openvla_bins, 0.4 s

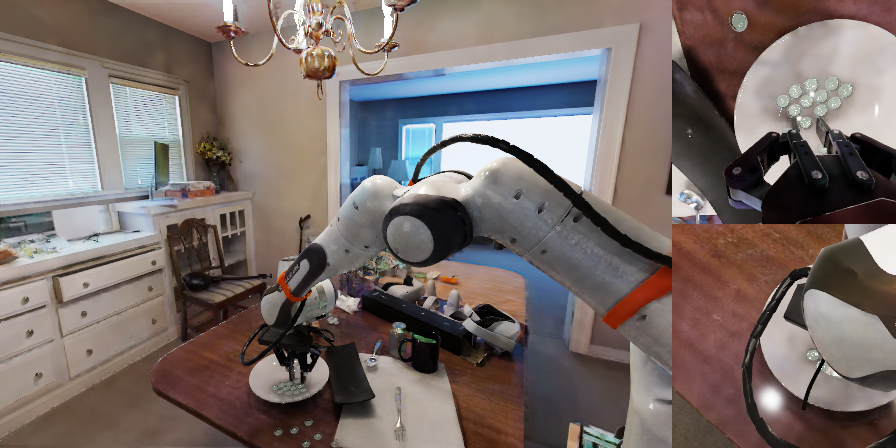R -106 424 901, 1 98 20, -95 -5 30, 30. Camera 621, 0 -98 -20

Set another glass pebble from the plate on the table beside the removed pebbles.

129 110 121 128 131 128 0
